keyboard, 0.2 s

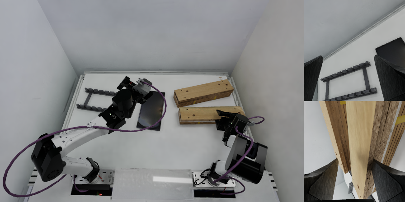R 380 870 503, 12 48 87, 0 88 -48, 56. L -85 639 543, 25 5 97, 81 53 -24, 91. Camera 972, -1 82 57, 100 1 0

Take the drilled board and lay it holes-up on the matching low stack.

R> d1 f1 s4 z4
